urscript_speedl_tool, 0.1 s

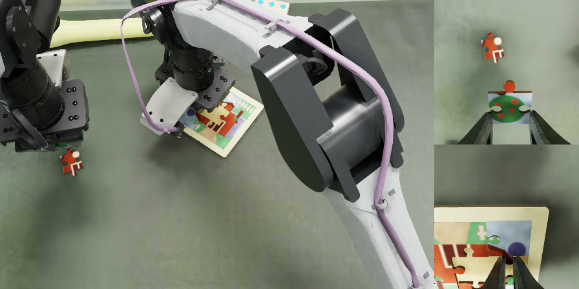R -54 702 378, -1 100 0, -81 0 58, 6. L -223 592 268, -1 100 -1, 98 1 19, 28. Camera 718, -3 92 40, 100 3 0

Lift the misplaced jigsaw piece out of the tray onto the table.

speedl(in_tool([-0.013, 0.037, -0.151, -0.31, -0.12, 0.00]), a=5) # right
rq_move(255) # right
speedl(in_tool([0.000, 0.000, 0.000, 0.00, 0.00, 0.00]), a=5) # left
rq_move(188) # left
